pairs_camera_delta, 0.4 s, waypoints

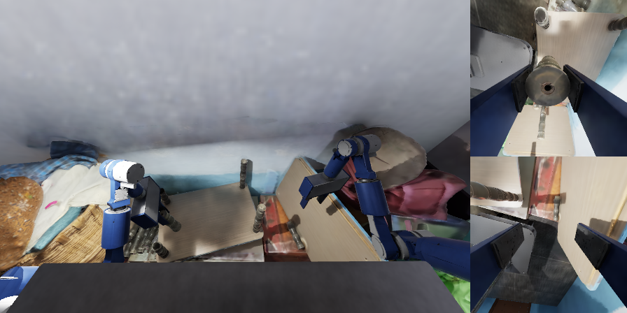R 320 192 670, 0 71 70, 96 -19 20, 73. L -282 244 641, 16 69 70, -27 -66 70, 38. Base. Camera 953, -1 -70 -71

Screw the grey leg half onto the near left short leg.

R: position x=+0 y=+0 z=+0 rotation rx=+0.1 ry=+0.2 rz=-0.1 grip=+1 | L: position x=-39 y=+28 z=+6 rotation rx=-2.5 ry=-21.8 rz=-12.1 grip=-38 | base forward=+0 left=+0 turn_left=+0.0
